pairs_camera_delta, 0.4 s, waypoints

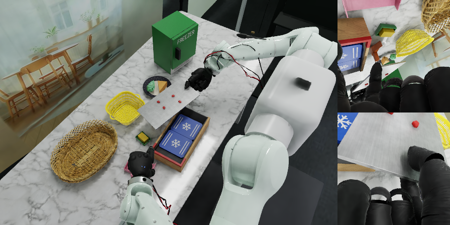R 68 -113 1232, -94 29 -14, -4 -55 -84, 3, tips 14 -135 192, 6 -149 183, -10 -130 105, 7 -131 92, 23 -123 99. L -86 193 1021, 9 23 97, -24 -94 24, 57, tips -43 109 208, -43 183 193, -21 130 100, -12 126 86, 11 123 92. Camera 1079, 0 -57 -82

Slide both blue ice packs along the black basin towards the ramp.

R: position x=-21 y=-39 z=+26 rotation rx=+1.2 ry=+6.5 rz=+6.3 grip=-3 thumb thumb_x=+0 thumb_y=+0 thumb_z=+0 | L: position x=+6 y=-6 z=+8 rotation rx=-0.1 ry=+0.4 rz=+0.7 grip=+2 thumb thumb_x=+1 thumb_y=+0 thumb_z=+0 index index_x=+0 index_y=+0 index_z=+0
